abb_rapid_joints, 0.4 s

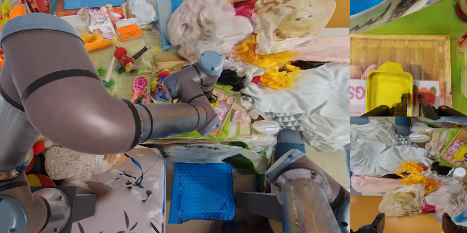R joints 45 -127 110 -95 -71 -41, 376 -478 634, 49 -2 -87, -1 100 -2, 87. L joints 29 -42 91 -139 -90 -34, 439 -104 86, 0 0 -100, 45 89 0, 17. Camera 80 4 958, 31 0 -95, 0 -100 0
T_ROB_R: MoveAbsJ [45.4,-126.9,109.6,-94.9,-70.5,-41.3], vmax, fine, tool0;
T_ROB_R: g_MoveTo 86.9;
T_ROB_L: MoveAbsJ [28.7,-41.6,91.4,-139.4,-90.0,-33.8], vmax, fine, tool0;
T_ROB_L: g_MoveTo 16.9;

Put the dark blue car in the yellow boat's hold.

T_ROB_R: g_MoveTo 87.6;
T_ROB_L: MoveAbsJ [29.9,-52.8,96.7,-133.6,-90.0,-32.6], vmax, fine, tool0;
T_ROB_L: g_MoveTo 16.5;
